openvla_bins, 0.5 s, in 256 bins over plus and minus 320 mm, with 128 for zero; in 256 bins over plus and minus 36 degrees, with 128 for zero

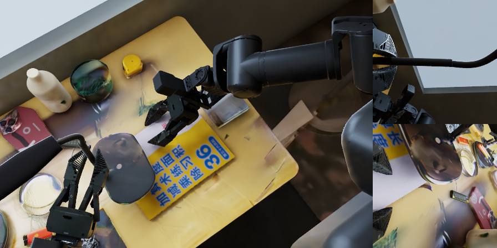R -104 27 978, -68 51 53, -20 -83 53, 55. L -187 56 711, 19 -93 33, 98 20 1, 15. Camera 954, 0 -31 -95

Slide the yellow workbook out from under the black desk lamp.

143 145 122 128 121 108 147 128 128 128 128 128 128 0
